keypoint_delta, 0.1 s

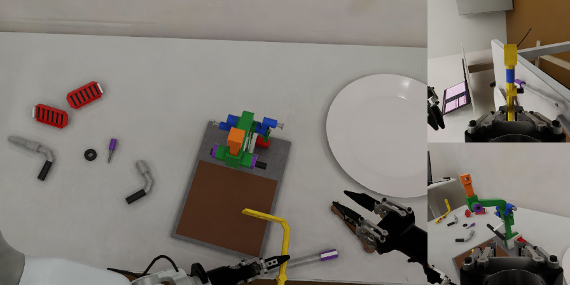R 231 871 288, -67 37 64, 73 16 67, 33. L 139 1019 216, 89 28 35, -32 95 5, 12. Camera 1092, 0 91 42, 100 0 0

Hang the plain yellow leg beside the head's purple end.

R500500500497499497504500503 L500500502503487502495509504
